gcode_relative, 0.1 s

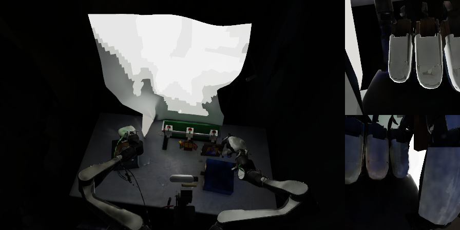R 408 -239 201, 33 84 -42, -94 33 -8, 10, tips 44 90 66, 46 54 72, 26 76 7, 41 75 -7, 54 72 -21. L 503 272 123, 30 -41 -86, 81 58 0, 40, tips 45 -103 69, 44 -38 72, 25 -71 7, 30 -78 -17, 50 -69 -22. Camera -93 22 1288, 56 0 -83, -2 -100 -2

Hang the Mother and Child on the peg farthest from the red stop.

T1 G91 G1 X3.0 Y-1.6 Z-12.2 A-0.4 B-0.1 C-1.2 S0.0
T2 G91 G1 X0.0 Y0.0 Z0.0 A0.0 B0.0 C0.0 S44.9
